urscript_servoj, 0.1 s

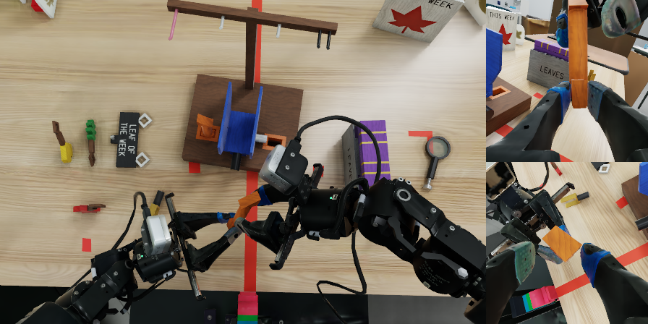R joints 24 48 -59 106 69 20 -37, 206 3 172, 6 81 -59, 81 -38 -44, 38. L joints -1 -29 50 57 -6 -36 -64, 193 19 129, 38 -91 15, -91 -34 25, 14. Camera 132 7 822, 22 0 -98, 1 -100 0
servoj([0.4215, 0.8410, -1.0271, 1.8422, 1.1968, 0.3404, -0.6406]) # right
rq_move(153) # right
servoj([-0.0257, -0.5128, 0.8765, 0.9867, -0.1063, -0.6343, -1.1148]) # left
rq_move(217) # left

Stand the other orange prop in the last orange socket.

servoj([0.4269, 0.8331, -1.0307, 1.8362, 1.1968, 0.3331, -0.6503]) # right
rq_move(149) # right
servoj([-0.0256, -0.5172, 0.8744, 0.9855, -0.1093, -0.6362, -1.1156]) # left
rq_move(255) # left
